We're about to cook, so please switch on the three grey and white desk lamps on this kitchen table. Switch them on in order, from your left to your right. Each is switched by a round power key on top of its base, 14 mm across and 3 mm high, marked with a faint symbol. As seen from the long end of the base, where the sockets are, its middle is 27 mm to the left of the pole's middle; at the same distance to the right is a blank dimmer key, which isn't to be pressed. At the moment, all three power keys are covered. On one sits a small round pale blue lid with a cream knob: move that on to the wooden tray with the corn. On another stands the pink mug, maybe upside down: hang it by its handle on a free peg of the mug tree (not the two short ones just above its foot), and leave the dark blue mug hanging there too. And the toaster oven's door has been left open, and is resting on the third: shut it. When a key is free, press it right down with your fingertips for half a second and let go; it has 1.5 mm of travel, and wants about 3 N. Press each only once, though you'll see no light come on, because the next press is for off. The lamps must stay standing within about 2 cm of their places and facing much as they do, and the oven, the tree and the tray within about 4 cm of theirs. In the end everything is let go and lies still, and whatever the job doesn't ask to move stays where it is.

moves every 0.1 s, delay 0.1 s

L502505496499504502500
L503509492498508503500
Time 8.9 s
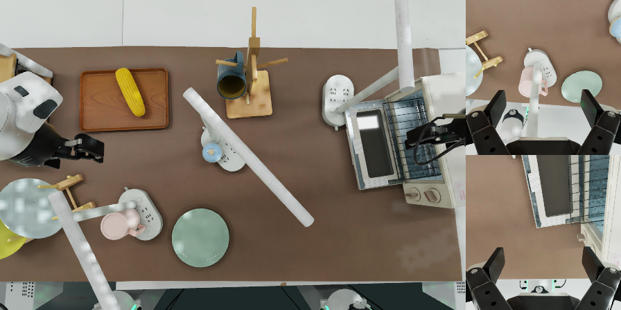C584 R610643268500599485600500499087e603582160 L423634259504598483599498512088e400581155

L506517485496515506500
L506523480495520509500
L506527475494523512500
L507529473494525513500
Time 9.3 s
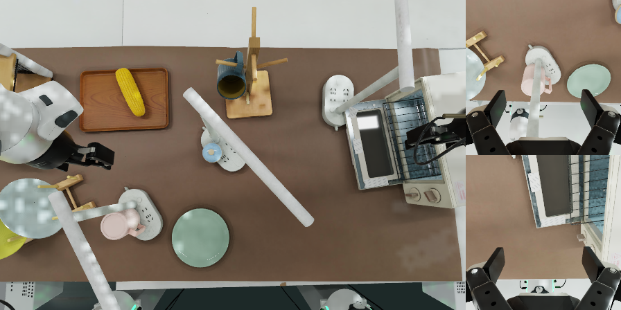C584 R610643268500599485600500499087e603582160 L426639256499598479600501499088e401581155

L506529472494526513493
L505528472494527513493
L503527472494527513487
L502525472495527514493
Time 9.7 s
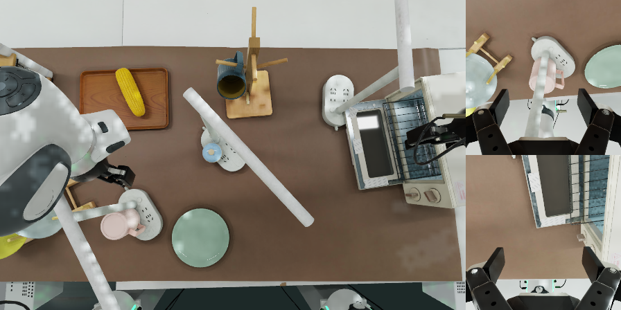C584 R610643268500599485600500499087e603582160 L429647250485595474597509478081e403581155

L502524472495527514489
L502522472495527513494
L501521472495527513489
L500520473495527513494
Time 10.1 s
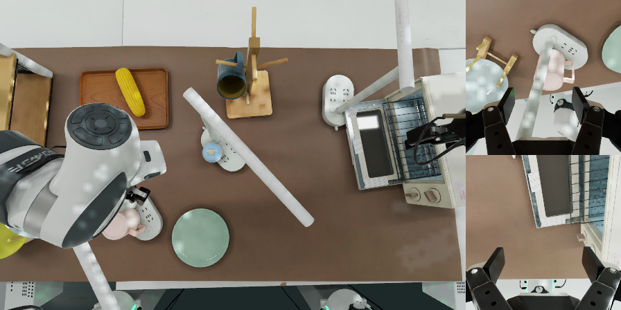C584 R610643268500599485600500499087e603582160 L433656241465590473585518450070e406581154

L499519473496528513489
L499518474496528513494
L499516475496528513489
L498515476496528512494
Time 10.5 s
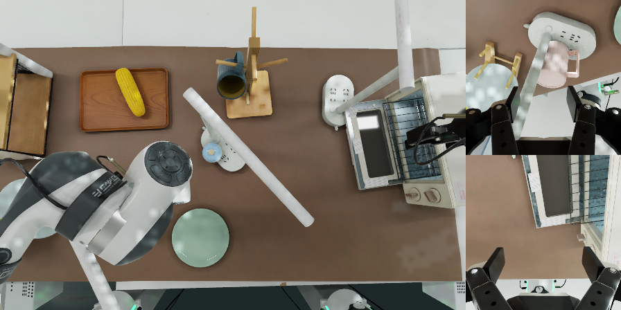C584 R610643268500599485600500499087e603582160 L436662235451584477570521432059e408581153

L498514477496528512490
L497513477496528512494
L497512477497528512490
L498511478497528512494
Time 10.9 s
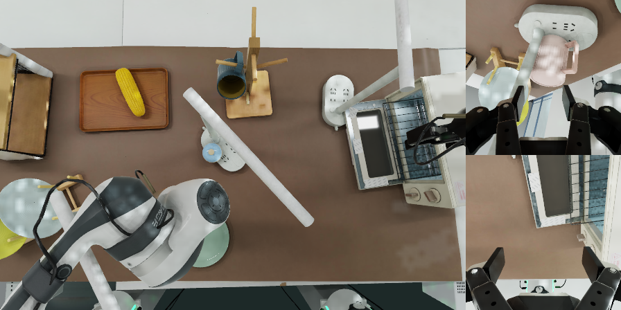C584 R610643268500599485600500499087e603582160 L438668228437576484548522415049e410581150

L498510479496528512492
L498509480496529512500
L497509481496529512500
L497509481496529513500
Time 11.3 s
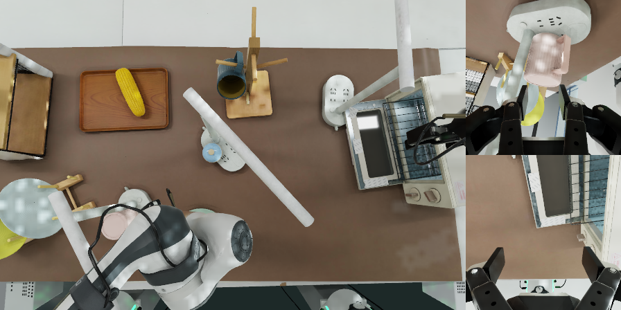C584 R610643268500599485600500499087e603582160 L441674220426567498519518404040e411581147

L497508482496528513500
L497508482496528512500
L495508485496528512500
L493508487496527511500
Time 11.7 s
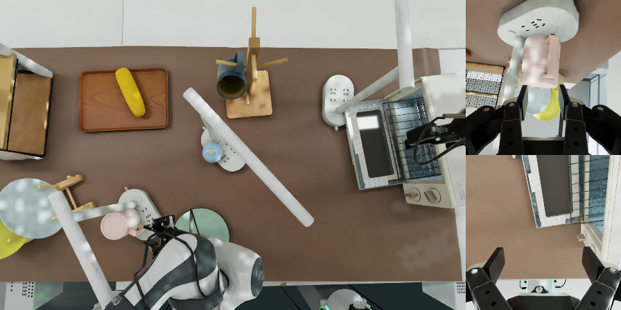C584 R610643268500599485600500499087e603582160 L442679213420558513493512401040e413581145

L492503493498520508500
L490502496499517506500
L488501500500515505500
L488500502500514505500
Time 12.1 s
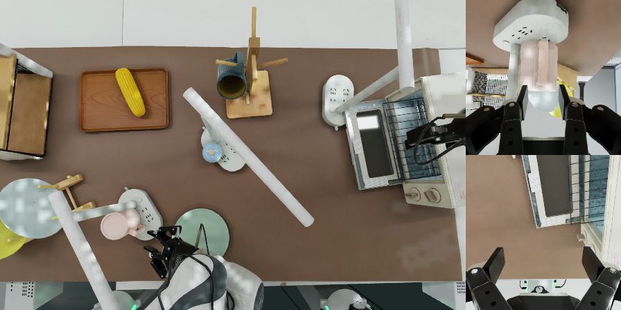C584 R610643268500599485600500499087e603582160 L441683209418553524476505403040e413581143

L488500502501512504500
L488498503501510503500
L489498504502509502500
L489497505502509502500
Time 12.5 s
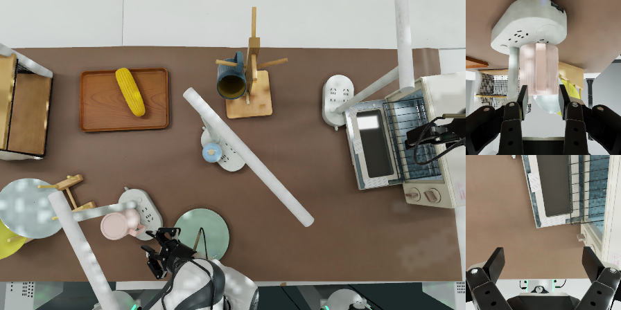C584 R610643268500599485600500499087e603582160 L439686209418550528469503405040e412581141

L489496506502508501500
L491495505502507501500
L493493505502506500500
L494492505502506500500
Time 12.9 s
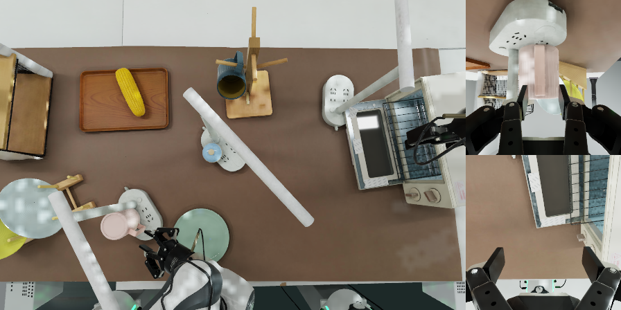C584 R610643268500599485600500499087e603582160 L437688209418550530467502406040e412580141

L495491506502506500500
L495491506502505500500
L495491505502505500500
L496492503502504500500
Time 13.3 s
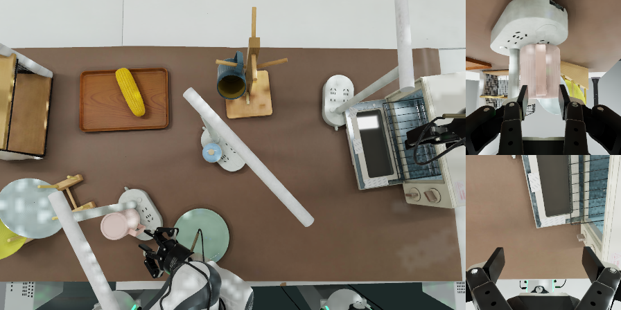C584 R610643268500599485600500499087e603582160 L437687210419550531465502406040e412580140

L497494501502503500500
L499496500
hold
hold
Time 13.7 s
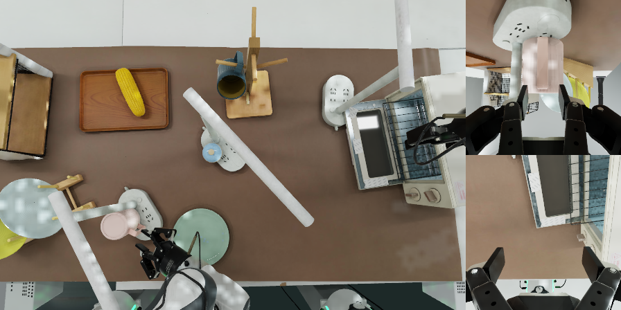C584 R610643268500599485600500499087e603582160 L436685210420549535462504408040e409580136

L501502501
L501503501
L501503501
L502503501
L502503501
L502503501
L502503500
L502502500
L502502501
L502501501
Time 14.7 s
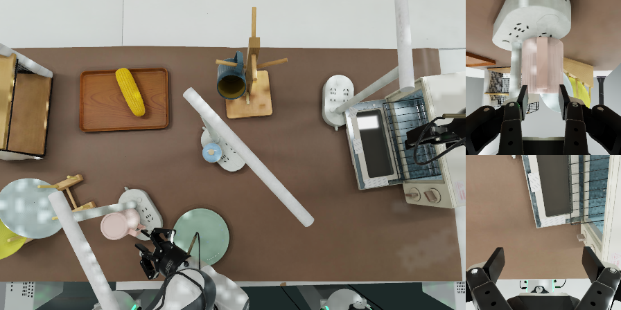C584 R610643268500599485600500499087e603582160 L436685210420549535462504408040e409580136

L502500501
L502499501
L501499501
L501499500
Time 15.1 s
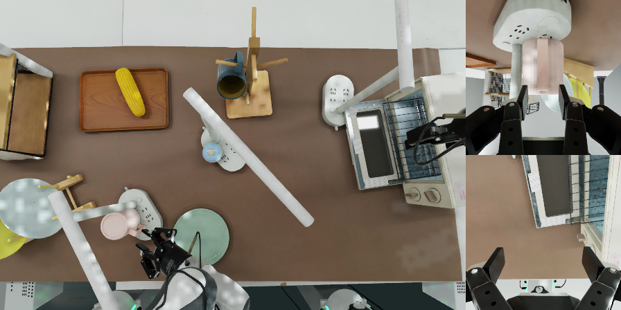C584 R610643268500599485600500499087e603582160 L436686210420549535461503408040e409580137

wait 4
L494502502
L490505504
L490505504
L488507504
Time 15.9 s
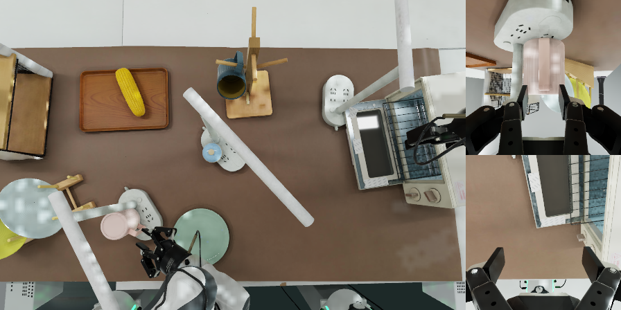C584 R610643268500599485600500499087e603582160 L436686211420549535462503408040e410580137

L487508504
L487509503
L489508503
L489508502
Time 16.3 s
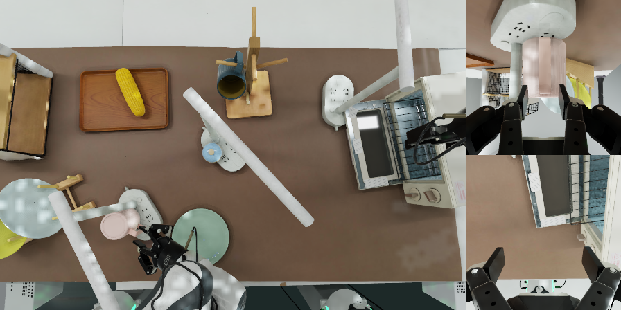C584 R610643268500599485600500499087e603582160 L433687212419548534463503407040e410580138

L490508503
L489508503
L490507502
L492506501
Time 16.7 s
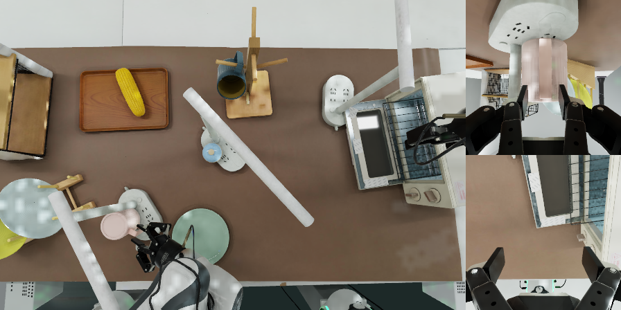C584 R610643268500599485600500499087e603582160 L431688213419548534463503407040e410580138

L494504500
L495503500
L496503500
L496503500
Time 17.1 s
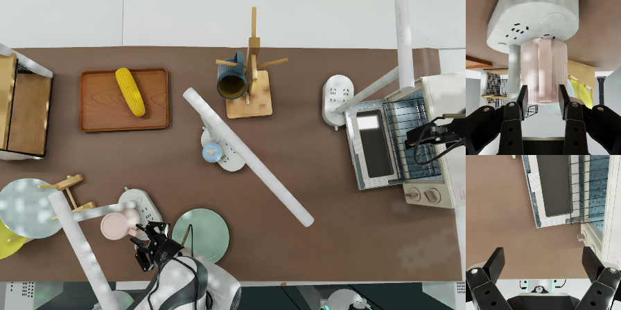C584 R610643268500599485600500499087e603582160 L431689214419548534463503407040e410580138

L496502500
L496500500
L497498500
L498496500
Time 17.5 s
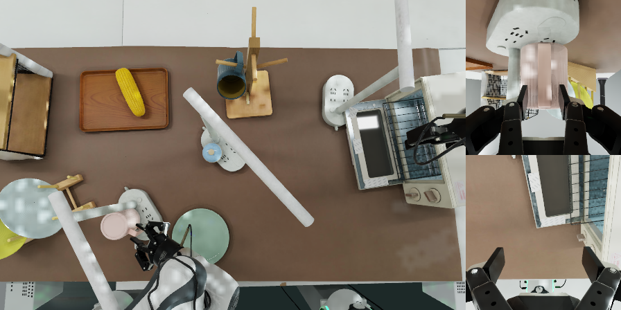C584 R610643268500599485600500499087e603582160 L430691214420549534462503407040e410580138

L499496500
L499496500
L499497499
hold
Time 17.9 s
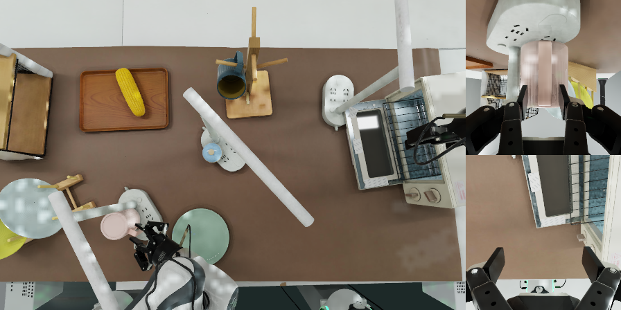C584 R610643268500599485600500499087e603582160 L430690214420549535462504407040e409580137

hold
hold
hold
hold
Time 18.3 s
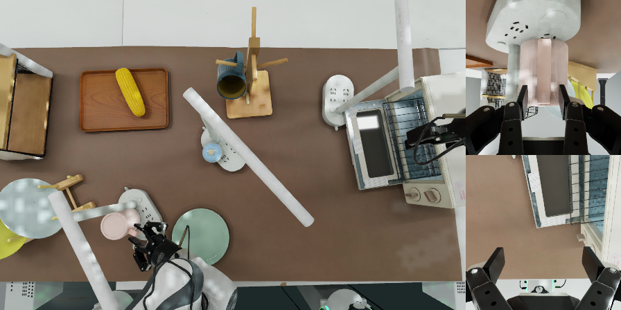C584 R610643268500599485600500499087e603582160 L429689214420549535462505408040e408580136

hold
hold
hold
hold
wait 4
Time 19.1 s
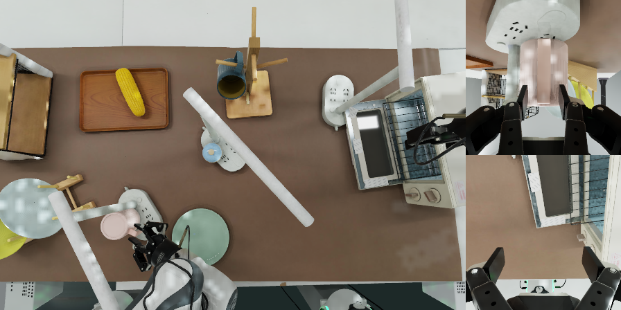C584 R610643268500599485600500499087e603582160 L429689214420549535462504408040e408580136

L502500499500500500460
L501500499500500500460
L501499499500500500460
L501499499500500500476
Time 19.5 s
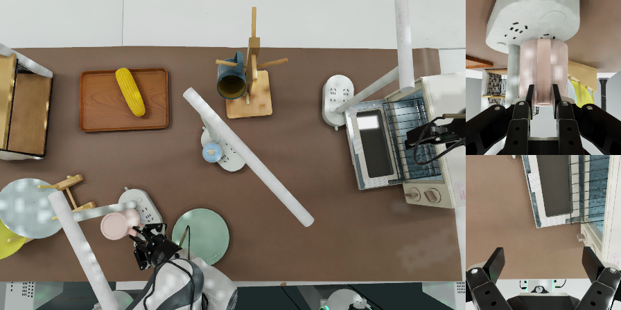C584 R610643268500599485600500499087e603582160 L429689214420549535462504408024e408580136

L501498499500500500485
L501497498500500500485
L500496497500500500485
L500495497
L502487493500498500490
L504480490500497500490
L515470486500492498490
L526462484500487495490
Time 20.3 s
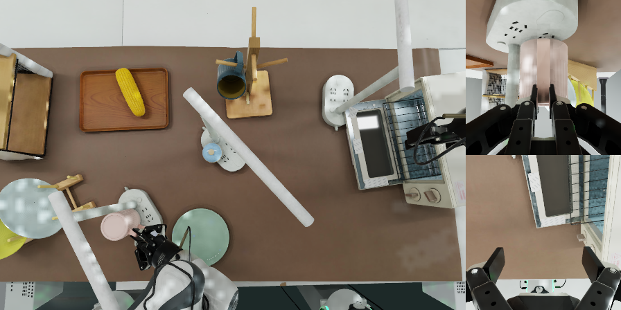C584 R610643268500599485600500499087e603582160 L430688213420549535462504407015e408580136

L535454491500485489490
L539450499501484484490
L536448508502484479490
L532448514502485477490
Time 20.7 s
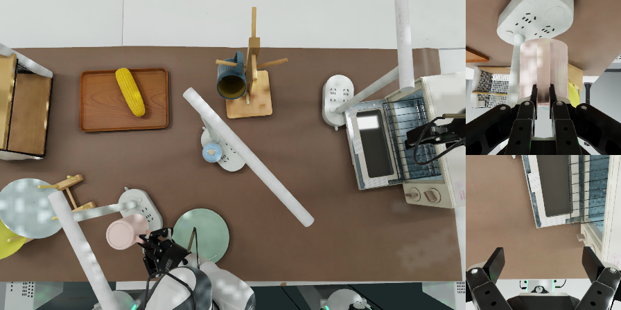C584 R610643268500599485600500499087e603582160 L440677211422557526474509404015e407579134

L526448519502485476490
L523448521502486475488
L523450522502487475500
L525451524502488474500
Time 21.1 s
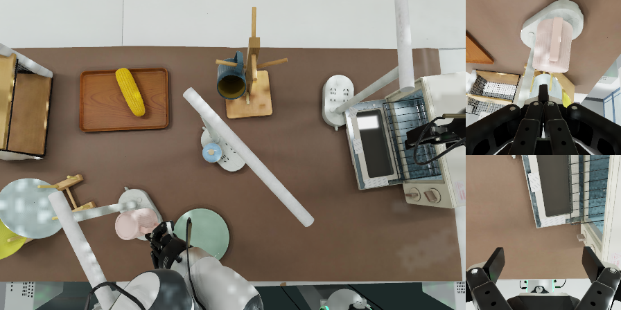C584 R610643268500599485600500499087e603582160 L449661217435574520490517402000e405579131

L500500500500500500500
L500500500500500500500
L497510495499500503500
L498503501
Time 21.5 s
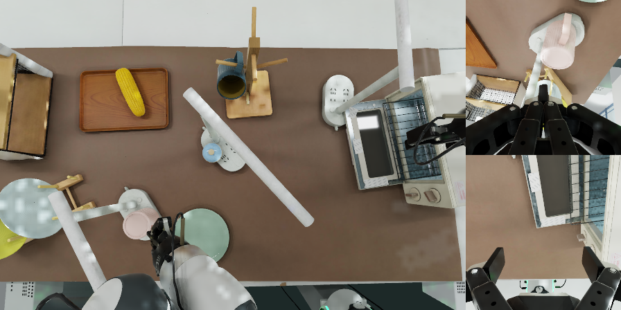C584 R610643268500599485600500499087e603582160 L453654219443580518495519402000e403579130

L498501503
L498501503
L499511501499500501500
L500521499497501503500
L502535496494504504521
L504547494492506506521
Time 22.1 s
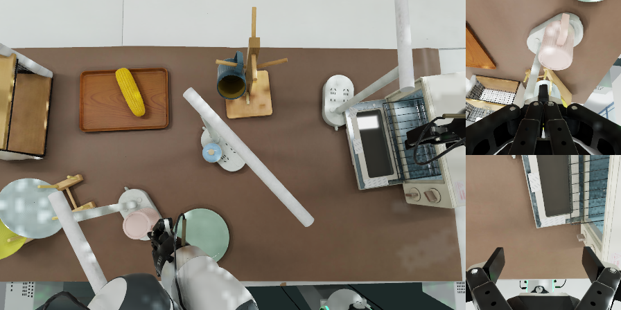C584 R610643268500599485600500499087e603582160 L453657218442580518494518402000e404579130

L504543495492506505521
L504543495492506506527
L503539496493506505519
L502536497494506505519
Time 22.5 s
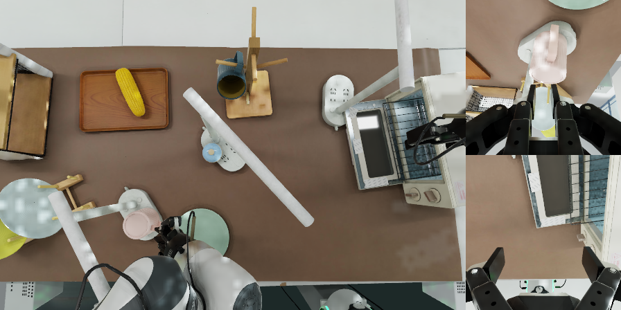C584 R610643268500599485600500499087e603582160 L453669216440578515489510401026e406579134

L500532498495506505509
L499526500496505504500
L498521501497505504500
L498517502498504503500
